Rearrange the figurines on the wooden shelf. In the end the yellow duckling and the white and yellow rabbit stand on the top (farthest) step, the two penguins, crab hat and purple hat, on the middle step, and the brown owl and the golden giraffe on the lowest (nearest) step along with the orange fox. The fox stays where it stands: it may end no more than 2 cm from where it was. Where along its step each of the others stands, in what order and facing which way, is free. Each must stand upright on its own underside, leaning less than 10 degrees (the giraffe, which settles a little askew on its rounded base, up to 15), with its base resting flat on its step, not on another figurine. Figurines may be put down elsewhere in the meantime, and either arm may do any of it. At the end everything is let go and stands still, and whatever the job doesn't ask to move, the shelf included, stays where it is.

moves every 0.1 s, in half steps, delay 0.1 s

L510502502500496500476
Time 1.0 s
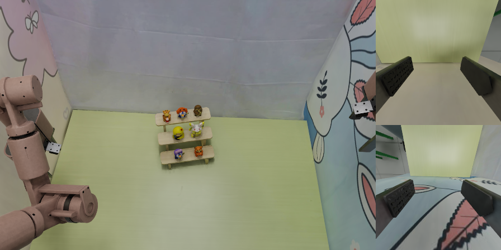C558 R597654338499600499505501600082e593541275 L392711348500600499492499400083e414677304

R502500496 L518508499500492500476
R502500496 L540514502500482498491
L558518505498472496500
L578522506500468494500
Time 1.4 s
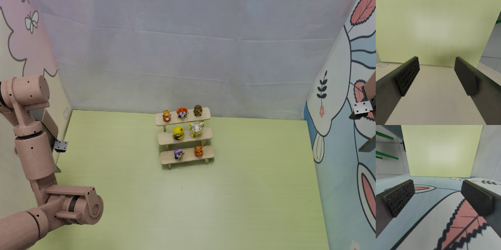C558 R597654338499600499505501600082e593541275 L399712349502600500504500400060e418677303

L588524508502464492500
L590526508502464490500
L588526508502464490500
L588526506503466488500
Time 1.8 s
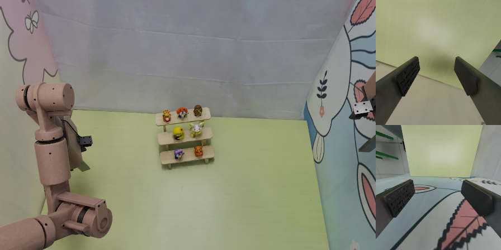C558 R597654338499600499505501600082e593541275 L417715352508600503536500407060e423679299

L586526506507466488500
L586528508509464488500
L588528506509464486500
L588528506511464485500e490538454
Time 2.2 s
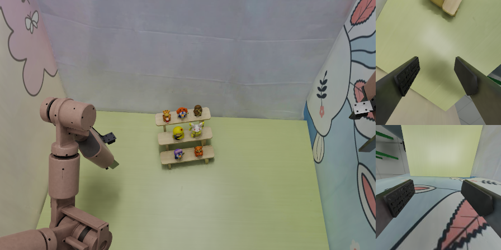C558 R597654338499600499505501600082e593541275 L436719355516598513563500422060e423685292

L588528506515464485500e490540450
L586530504517466487500
L586530504519464487500
L588528504521464487500e497536436
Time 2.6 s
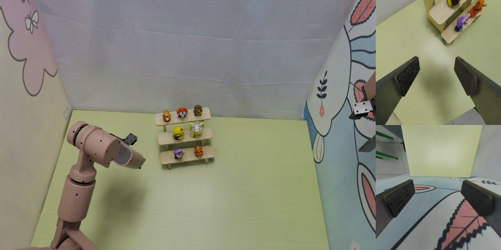C558 R597654338499600499505501600082e593541275 L455724358521593531583500445059e423692282

L588528504524464489500e495532440
L586530504528464491500
L588530504530464493500
L580526500528468497500e503508478
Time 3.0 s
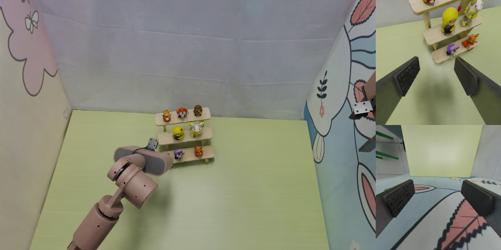C558 R597654338499600499505501600082e593541275 L474727362516582555597498474059e425697270

L570522501526474501500e504500502
L546516502520484501500
L528510499512494503500
L512508495
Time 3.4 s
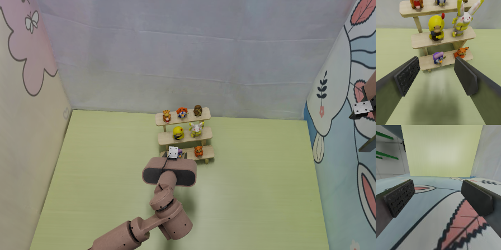C558 R597654338499600499505501600082e593541275 L486731363506572569600499492059e427697268

L504506496
L500506496
L500504496
L500506496
L500506496
L500504496
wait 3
L500508506
L500518510500498500500
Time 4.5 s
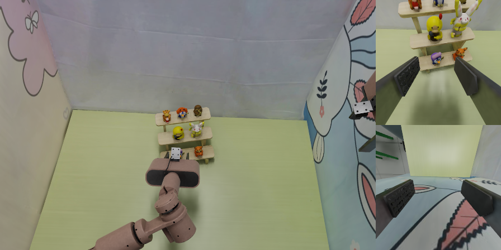C558 R597654338499600499505501600082e593541275 L487732363506571571600499493059e427697269

L501536522
L503550532500496500500
L502546536
L502540536
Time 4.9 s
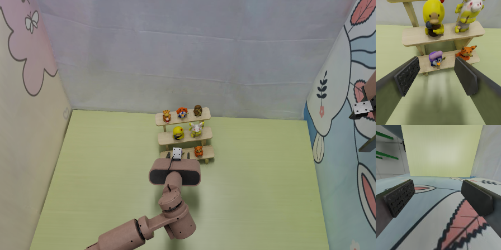C558 R597654338499600499505501600082e593541275 L488740367504571571600499495059e427696271

L501532530e494490534
L499524524e493490532
L499514518
L499508512
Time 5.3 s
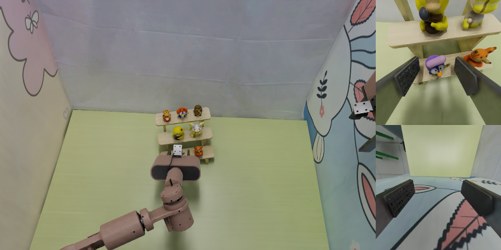C558 R597654338499600499505501600082e593541275 L488746373504571571600499495059e426694277

L500504506
hold
hold
hold
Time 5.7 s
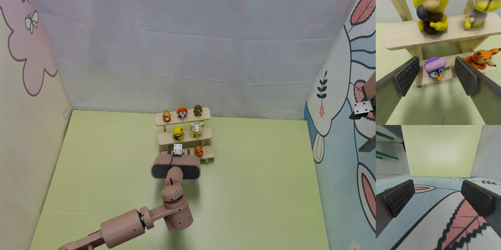C558 R597654338499600499505501600082e593541275 L488747374504571571600500495059e426694278

L500498502500500500474
L500496504500500500474
L500496504500500500491
hold
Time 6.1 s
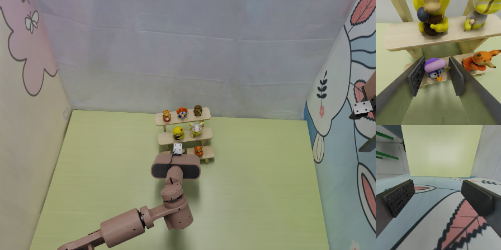C558 R597654338499600499505501600082e593541275 L488747375504571571600500495038e426694278

hold
hold
L500488496500500500506
L500476492
L488456495500494500500
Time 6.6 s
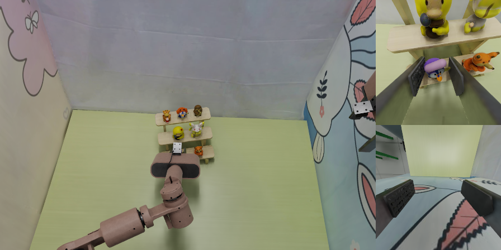C558 R597654338499600499505501600082e593541275 L487745375503571571600500495038e426694278

L474438497500488500500
L451438518500482498500
L434444539500478498500e490484540
L446466548500482500500e486478551
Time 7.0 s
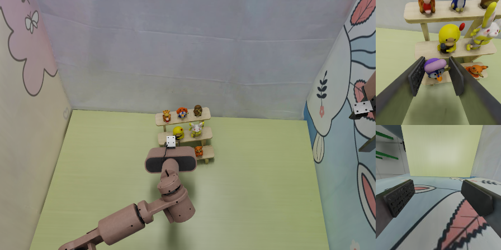C558 R597654338499600499505501600082e593541275 L480734376497571570600499505038e427692280

L460484554500488502500
L478496539
L493498526
L499500512e487492521
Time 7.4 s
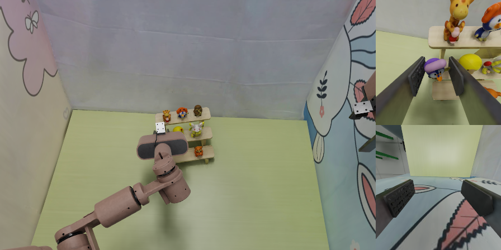C558 R597654338499600499505501600082e593541275 L473731385491571570599500513038e425689287

L498500504e487496515
L498500502
hold
hold
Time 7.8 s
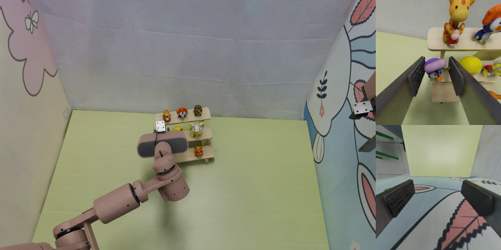C558 R597654338499600499505501600082e593541275 L473731386491571570599500513038e424688289

hold
L500506500
L500512500
L500512498
L500512498
L500508500e488500509
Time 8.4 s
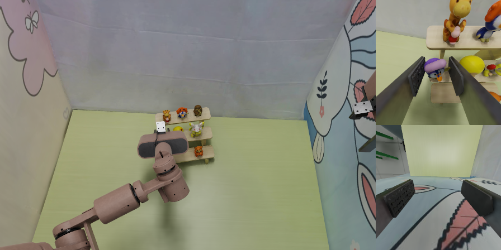C558 R597654338499600499505501600082e593541275 L473732386491571570599500513038e424688290

L498506500e486498511
hold
hold
hold
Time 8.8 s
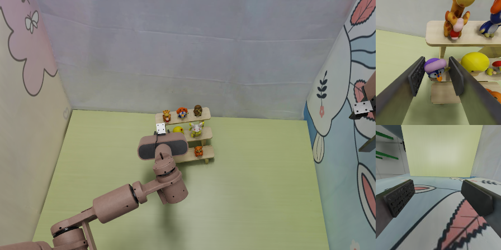C558 R597654338499600499505501600082e593541275 L473734386491571570599500513038e422688290

hold
L500498500502500500514
L500498498500500500511
L502486496
L504472494
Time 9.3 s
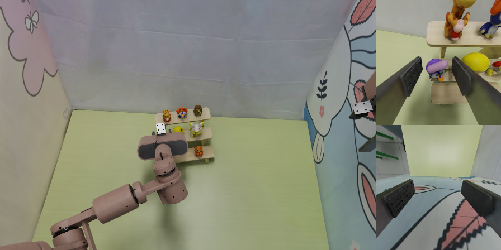C558 R597654338499600499505501600082e593541275 L472733386491571570599500513050e422688291

L512448503502502498500
L519430515502504498500
L523430527500504500500
L524438533500504500500
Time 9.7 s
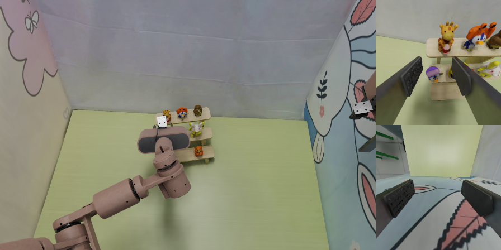C558 R597654338499600499505501600082e593541275 L475722387492571570599500511049e424685293

L517462527
L509486522e493480526
L503498512e489488521
L498498504
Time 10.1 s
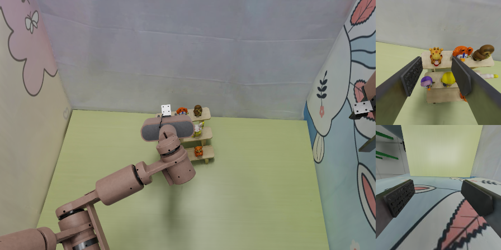C558 R597654338499600499505501600082e593541275 L478716392494571570600499510049e427679299

hold
hold
hold
L498506506500502500491
L499512512500502500491
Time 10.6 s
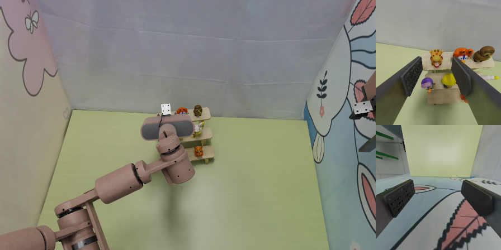C558 R597654338499600499505501600082e593541275 L478716392494571570600499509047e426678300

L497524520
L495532528
L495528526
L497520520
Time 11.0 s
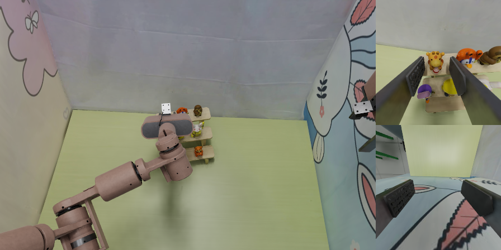C558 R597654338499600499505501600082e593541275 L478721397494571570600500508041e425678301

L499512512
L498508508e492492510
L500504504e492494510
hold
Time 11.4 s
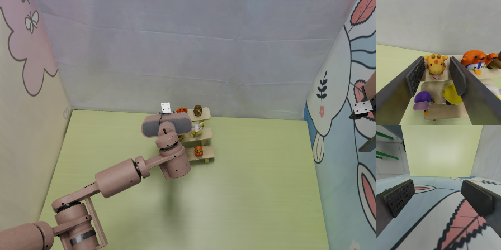C558 R597654338499600499505501600082e593541275 L478724399494571570600499509041e425676302

hold
hold
L500498500500500500480
L500500500500500500480
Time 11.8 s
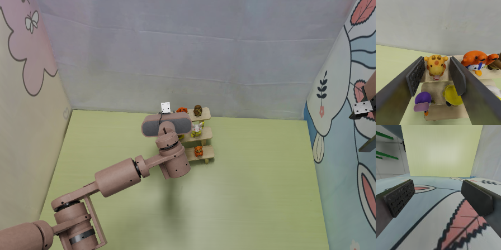C558 R597654338499600499505501600082e593541275 L477724400494571570600500509035e425676303

L500500500500500500493
L500500500500500500495
L500500500500500500495
L500500500500500500495
L502488490500500500505
L501478482
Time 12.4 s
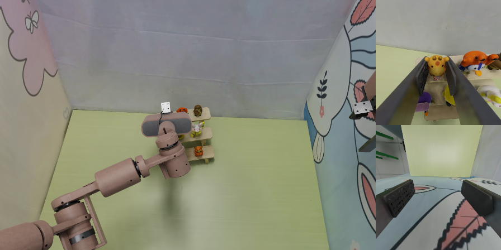C558 R597654338499600499505501600082e593541275 L477723399494571570600500509026e425676303

L506460460
L507446440
L507472430
L503498428
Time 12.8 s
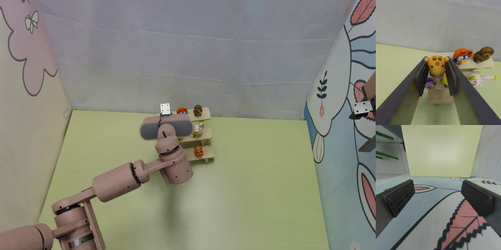C558 R597654338499600499505501600082e593541275 L478715390494571571600499509026e424679300

L499544428
L497582432
L493604444e489558422
L492608456e492552420
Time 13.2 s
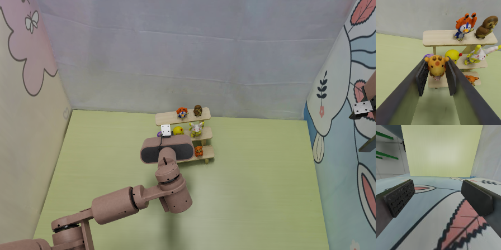C558 R597654338499600499505501600082e593541275 L478725377494570571600499509026e422687291

L493598472
L493580488
L494552500
L496530506e507508480
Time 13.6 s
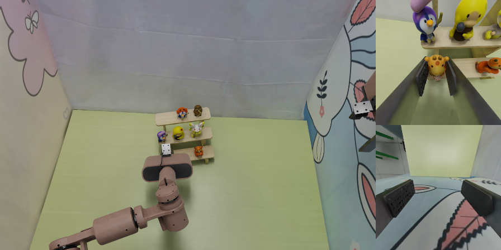C558 R597654338499600499505501600082e593541275 L477743372494571570600499509026e421694281

L498512504e509506482
L502504498
hold
hold
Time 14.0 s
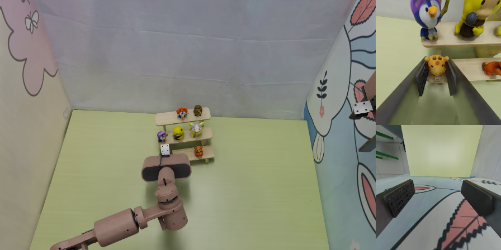C558 R597654338499600499505501600082e593541275 L476746373494571570600500509026e421695279

hold
L500508500
L500514500
L500514500
L500512500
L500508500
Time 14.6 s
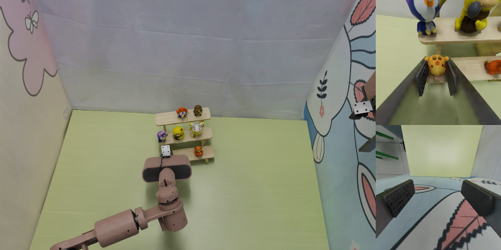C558 R597654338499600499505501600082e593541275 L477748373494571570600500509026e421695279

L500506500
Le504504490
Le504504490
hold
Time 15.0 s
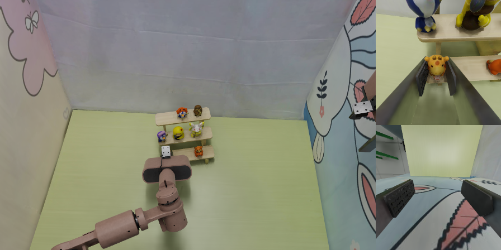C558 R597654338499600499505501600082e593541275 L477749373494571571600500509026e422695278

hold
hold
R490506506500506504468 L500500498500500500518
R482512511500514508468 L500498498500500500518
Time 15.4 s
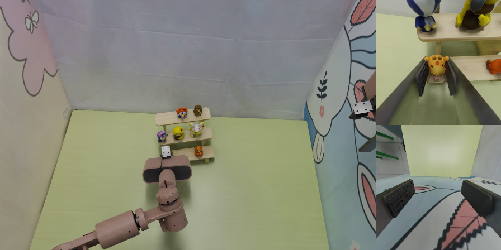C558 R597654338499600499506501600072e594541275 L477749373494571571600499509032e422695278

R459528524503528516489 L500490490500500500506
R442540537505542524500 L501480482
R428548543507548528500 L493456472
R418554550511552528500 L482434465
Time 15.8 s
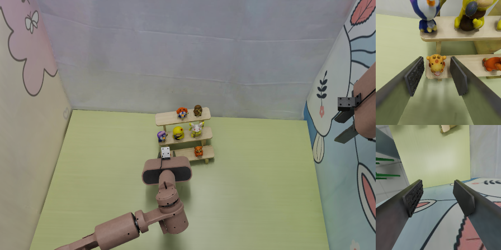C558 R587660344485599505531500595052e594544279 L476745370494571570600500509043e422696277

R414558552513550525500 L459420484498498498500
R416558552515548525500 L440414507496498498500e486502507
R416558550517546521500 L427416525496496498500e483494525
R416558548517544517500 L424420535496494496500
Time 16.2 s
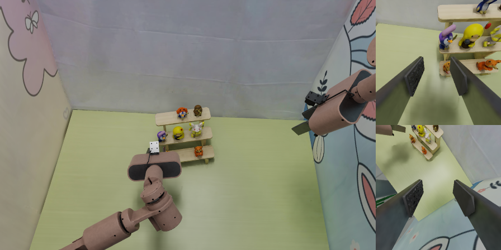C558 R569672357471593525565500576051e592547284 L467729368494572569600500509043e419697276

R416558548517538515500 L422422546496496498500
R416558550517536513500 L422424550496496498500
R414560548517534511500 L422426552496496498500
R414562548516532509500 L422430554e451460578
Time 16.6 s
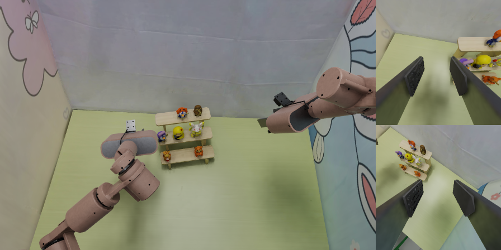C558 R551683369472584546585500553051e580554292 L451714377493575566599500511043e414693286

R414562546514528507500 L434440547498498498500e447462572
R412562546512524505500 L442450541498498500500
R412562546512522503500 L463466528
R412564546510522504500 L479480515
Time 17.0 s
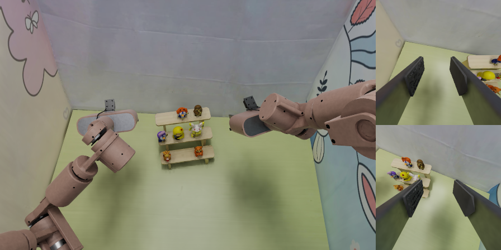C558 R533696379478577560594499535051e564569301 L438703386492576564599499513043e406687298

R416564546506524508500 L490492506e479486521
R416564546506520506500e507622556 L498498502e477488519
R424560539504516504500e506620546
R433556533502512504500
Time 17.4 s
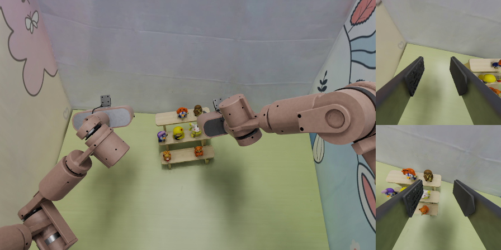C558 R515707390486572568598498522051e562590312 L436701387492577564599499513043e402685301

R455538522502508504500
R472524511
R486512505e508530508 Le488492511
R496504500e510514506 Le488492511
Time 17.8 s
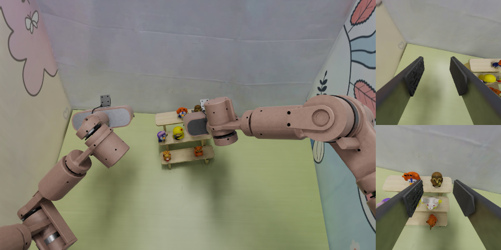C558 R507714395488570570599500517051e561604315 L436701387492577564599499513043e402684301

hold
hold
hold
hold
